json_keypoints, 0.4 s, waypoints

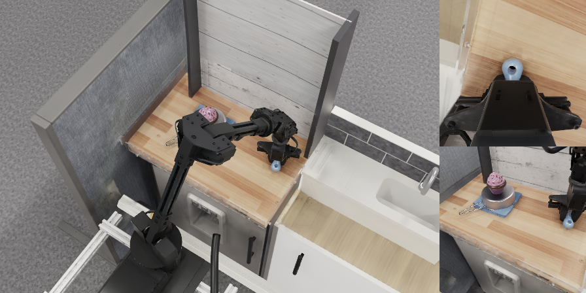R 345 -91 17, 1 0 -100, -34 94 0, 18. Camera -249 -329 1107, 43 29 -86, 55 -84 -1
{"arm": {"points": [343.6, -91.6, 136.5, 352.0, -109.3, 16.6, 338.7, -73.2, 16.5]}}

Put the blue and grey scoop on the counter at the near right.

{"arm": {"points": [316.6, -86.2, 166.5, 321.9, -96.9, 46.5, 313.5, -74.1, 46.6]}}
